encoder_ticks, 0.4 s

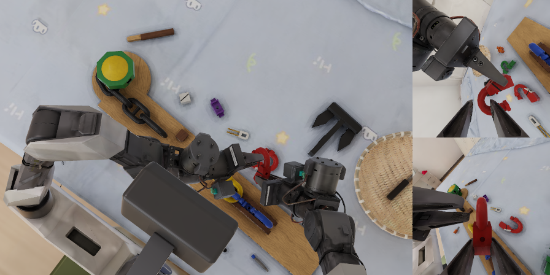R joints 29 97 -73 25 22 -7, 318 -87 191, 8 64 -77, 64 -62 -45, 22. L joints -57 105 -57 -34 18 90, 333 -49 229, 63 -62 -46, -44 20 -88, 28. Camera 167 -38 1190, 15 11 -98, 58 -82 0
2383,3152,1220,2332,2296,1963,22,1396,3244,1397,1656,2248,3072,28

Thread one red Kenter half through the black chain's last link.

2383,3152,1220,2332,2296,1963,0,1406,3278,1358,1656,2245,3072,28
